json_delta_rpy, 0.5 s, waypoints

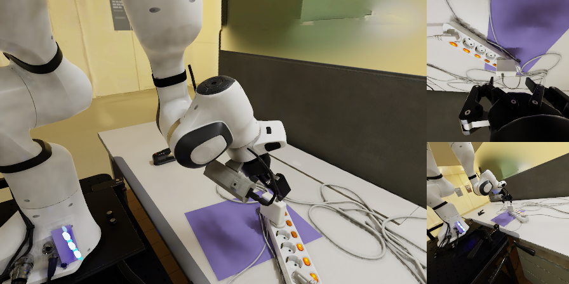R 466 -172 150, 50 2 -87, -4 100 0, 88. Camera 44 -537 542, 51 75 -42, 83 -56 0

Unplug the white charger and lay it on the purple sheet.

{"arm": {"position": {"x": 22.8, "y": -3.7, "z": -63.7}, "rotation": {"roll": 0.0, "pitch": -0.1, "yaw": -0.1}}}
